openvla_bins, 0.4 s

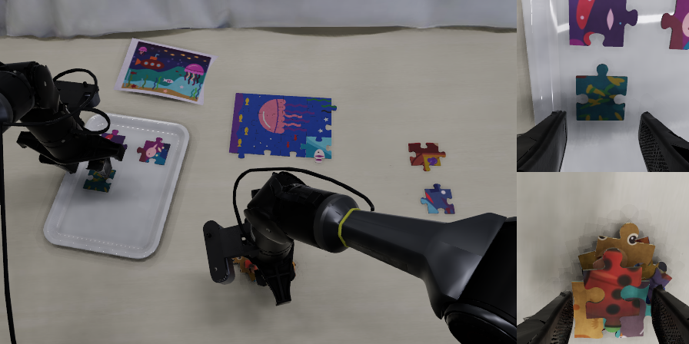R 12 131 735, -5 42 91, -20 -89 40, 52. L -279 -10 794, 7 44 90, 98 13 -14, 53. Camera 754, 0 -47 -88

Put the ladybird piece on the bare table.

128 131 133 120 128 126 132 128 128 128 128 128 128 136
